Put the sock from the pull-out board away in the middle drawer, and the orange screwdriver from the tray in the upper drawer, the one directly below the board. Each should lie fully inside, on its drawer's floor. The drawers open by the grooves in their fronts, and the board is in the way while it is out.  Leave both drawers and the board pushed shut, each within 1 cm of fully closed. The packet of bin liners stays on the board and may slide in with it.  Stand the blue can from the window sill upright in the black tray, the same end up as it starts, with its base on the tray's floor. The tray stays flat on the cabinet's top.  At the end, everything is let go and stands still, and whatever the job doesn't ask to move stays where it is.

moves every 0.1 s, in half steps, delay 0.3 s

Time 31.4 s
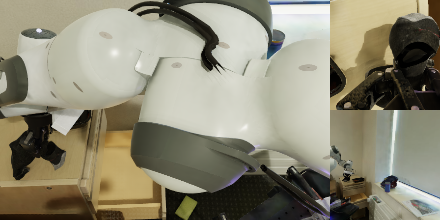C547 R414661365474595480480475405030e513545309

R698476542474584500490
R703488547473590502490
R698498544475594503490
R691502546475596505490
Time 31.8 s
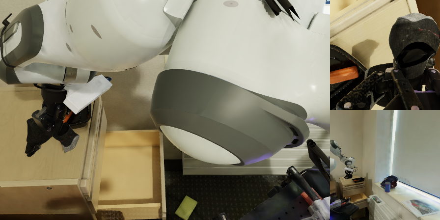C547 R433651374469593481452467418030e520532308

R670536538477590505490
R652568536477586505490
R610612522483568504490
R571646512488552500490
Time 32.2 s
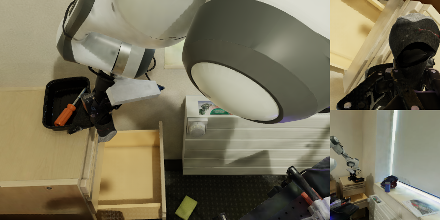C547 R457654384461591486425459448030e526524311

R534674505494534497490
R513692506501522496490
R501700510503516494490
R495702518505512495490
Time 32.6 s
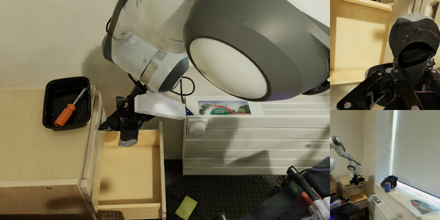C547 R473671387453588490414452485030e525529317

R495700521505512495490
R494698525505512497490
R490690525505510497490
R486682526507508497490
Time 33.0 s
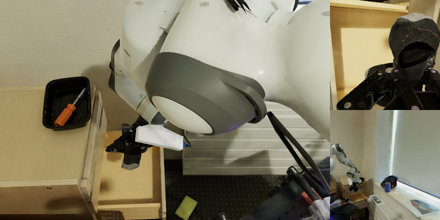C547 R473700384453588492412453494030e516548322

R480672525508504497490
R476662525508502499490
R472654524508502499490
R472648524508502497490
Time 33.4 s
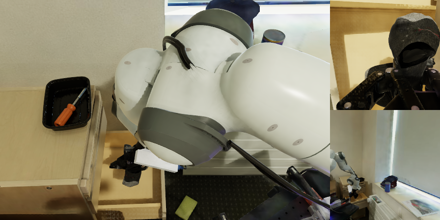C547 R471723384453588493412453498030e512569327

R472626524507502497490
R473606520507502497490
R475582519507502497490
R477568517507500497490e537586509
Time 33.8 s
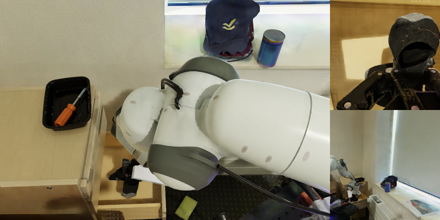C547 R467746385453588493412453498030e514591328

R487546518507500497490e529560512
R495528518507500497490
R503514521505500497539
R508508515505500497539
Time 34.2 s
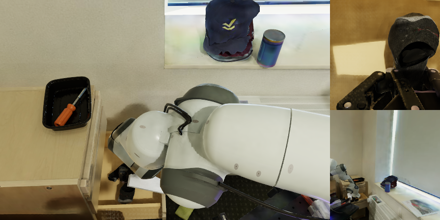C547 R462757385453588494412453498029e518604329

R510506512505500497539
R511506508505500495530
R513506506505500495522
R514506504505500495513
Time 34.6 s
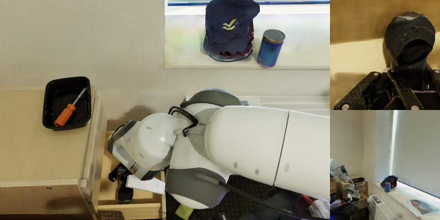C547 R461758386452587495412452498046e520607330

R514506504503500494500
R514506504503500494500
R515506506503500494500
R515506506503498494500
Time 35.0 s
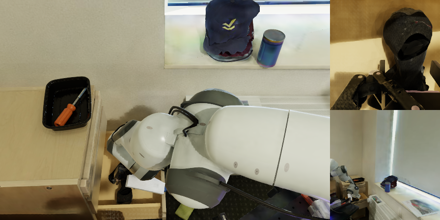C547 R461758386452587495412452499069e520608330

R515506506503498494500
R516506504503498494500
R514506504503498494500
R514506504503498494500
R523482505503498494500
R534460505503500494500
R551418507503500494500
R566378505
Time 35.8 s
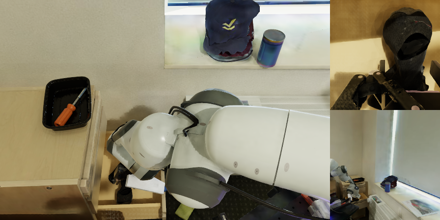C547 R461758387452587495412452499069e520607330

R588350494502496502460
R606336477499494508460e483284532
R638346451497490520461
R662360430496488528470
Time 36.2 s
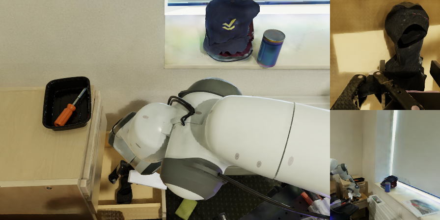C547 R465751389453588497412453498067e518599332

R669378417497488534479
R666390415497490534489
R634408428500492528500
R601420444501494522500
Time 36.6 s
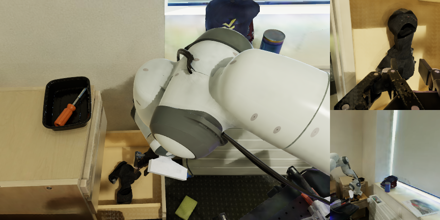C547 R480734387445583494417444495033e517577337

R560440462504496515500
R532456474505496507500
R516468484
R512474490
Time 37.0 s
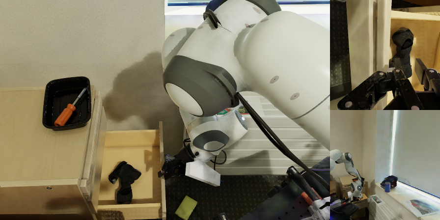C547 R498725378433574490427432494026e524566346

R513478492
R516482490
R516482488
R516484488
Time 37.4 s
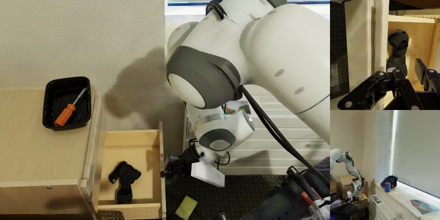C547 R499722377431572490429430493026e525564347

R516484488
R516484490
R516484490
R516484490
R516484490
R516484490
R515484492
R511486495
R508492501
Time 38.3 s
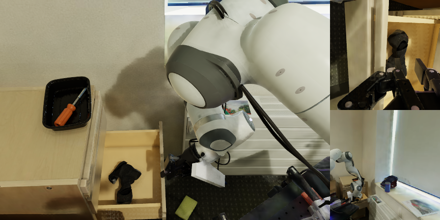C547 R500722376431572490429430492026e525563346

R504496503
R503500505
R505502505
R505502505
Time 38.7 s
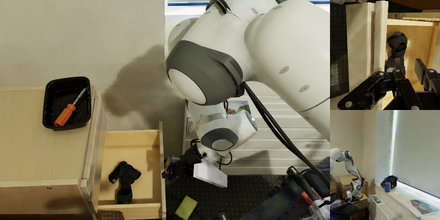C547 R501720375431572490428431492026e525561346

R505502507
R503502507
R503502507
R503502507
R503502507
R503502507
R503502505
R502502502
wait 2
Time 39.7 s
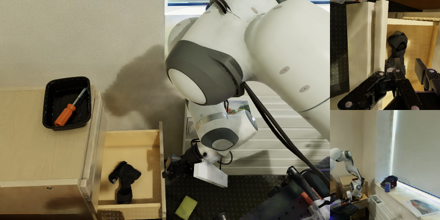C547 R501720376432572490428431492026e525561346

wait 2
R511524493
R520544487499498504500
R536584471499498508500
R548620460498496512500
R554650459498496514500
R552668459498496516500
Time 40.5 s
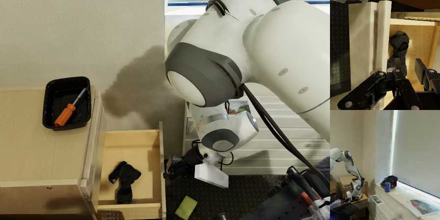C547 R502721375432572490428431491026e525563346

R531672468498498516500
R509670477498500512500
R480638487499500510500
R455608492499500508500
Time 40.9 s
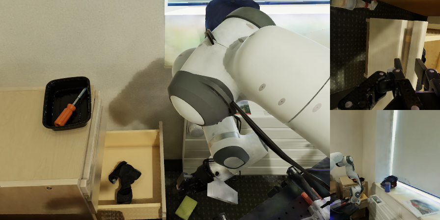C547 R511738368429570488431428489026e526579349

R444568496499500506500
R443542500e520538505
R449528503e515520508
R451520501
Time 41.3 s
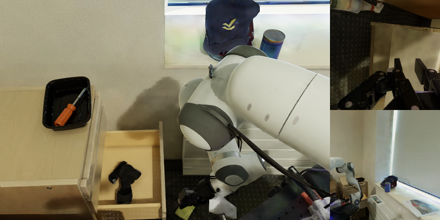C547 R510755364427567488434426488026e530596350

R439514499496508501500
R424510497494510501500
R385508496493516503500
R355504495495518503500
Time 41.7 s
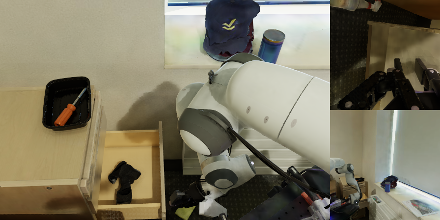C547 R503759364427567488434426487026e530599349

R335500493495518503500
R325498491495518503500
R324496491494518501500
R325496493493518503500
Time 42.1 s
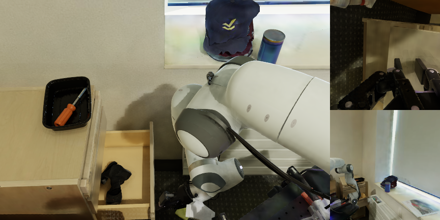C547 R489760364426567493434426491026e528599346

R343498494493518503500
R361502496495516505500
R395510499495512503500
R421514501495510503500
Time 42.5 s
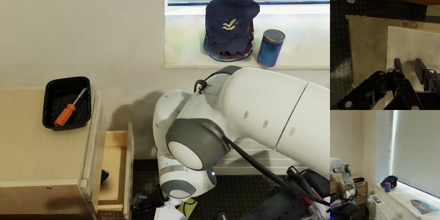C547 R466758363426568498432426496026e523600340

R441518504495508503500
R451518505495508503500
R459518506495508503500
R461516505496506501500
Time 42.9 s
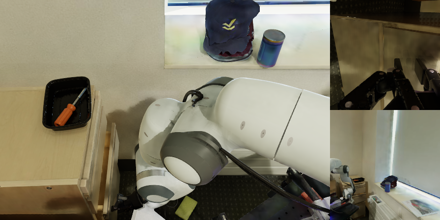C547 R452757362426567500433426498026e521602336

R463514503496506501500
R463512503496506501500
R464510501496504501500
R465510501496504501500
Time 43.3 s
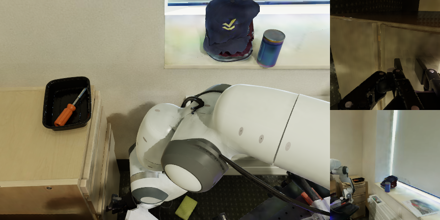C547 R449758362426567501433426498026e521605334

R495504503496504501500
R524496503495504503500
R553472508495504505500
R581448510495504505500
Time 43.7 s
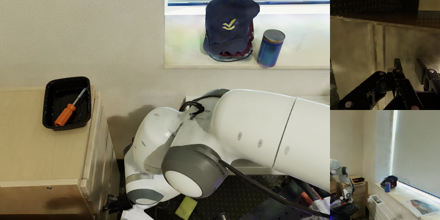C547 R446758362426567501433426498026e521606333

R576396519497504510500e492368553
R559350525496504514500e491334551
R539312522496504516500
R528292514496504514500
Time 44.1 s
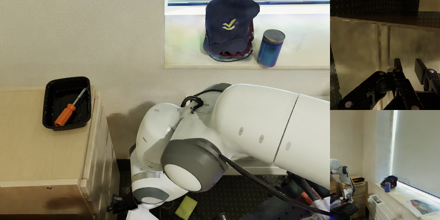C547 R451756362425566501434425499026e521602335

R523292505496502514500
R524300501496500516500
R503344494496500514500
R483386492496498512500e511406493
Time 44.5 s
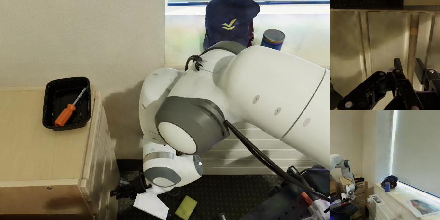C547 R455731368420560503440420500026e520579340

R464438487497498508500e500456488
R452476483495498505500
R462498482493498503500
R475506488494500501500
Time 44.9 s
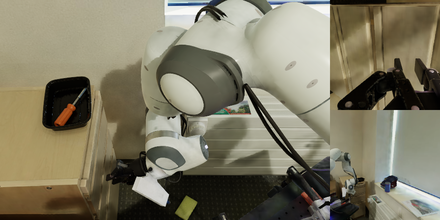C547 R453712370417556503444417499026e521562341

R486510500
R493510505
R495510507496504499500
R495510507496504499500
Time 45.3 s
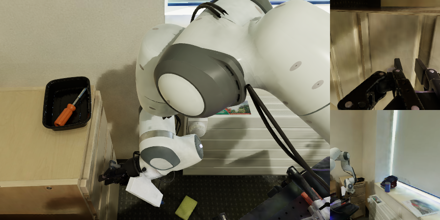C547 R449710367417555501445417498026e520561339

R495510507496504499500
R495510507
R495510507
R495510505
R495510505
R496508501
R498506502
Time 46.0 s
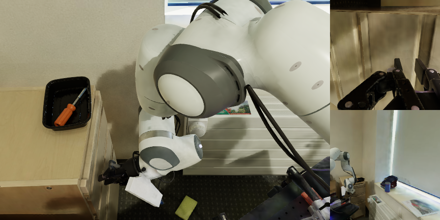C547 R449710367417555502445417500026e520561339

R498504500
R498504500
hold
hold
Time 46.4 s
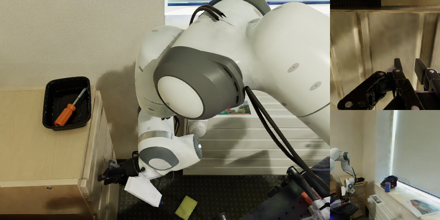C547 R449711367417556502444417500026e520562339

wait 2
R486498500
R474494498498500502500
R468496499
R466498499
R472506498
R480512499
R484514498
